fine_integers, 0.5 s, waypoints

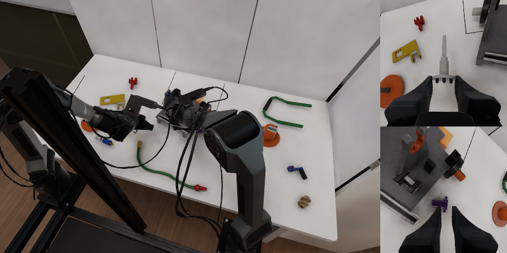R 347 -83 91, 56 -14 -82, 37 -84 39, 17. L 299 161 92, 67 24 -71, 5 -96 -28, 35. Camera -159 -195 799, 55 16 -82, 29 -96 0
34747,-8277,9062,26581,6928,7604,1737,29866,16139,9219,-26678,821,-10328,3522

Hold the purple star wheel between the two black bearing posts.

33597,-9045,7840,26121,4108,8130,2302,29872,16151,9219,-26682,815,-10322,0
